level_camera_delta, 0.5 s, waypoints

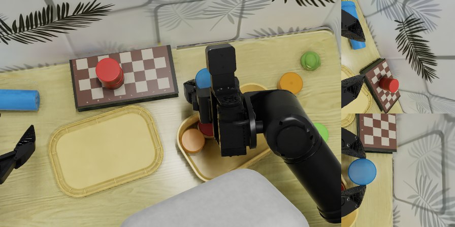R 80 998 276, -8 83 56, 99 0 13, 53. L -303 922 172, 27 58 77, 94 0 -33, 65. Camera 1119, 0 98 20, 100 0 0

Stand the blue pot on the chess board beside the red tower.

R417501530501459500487 L500500500500500500501
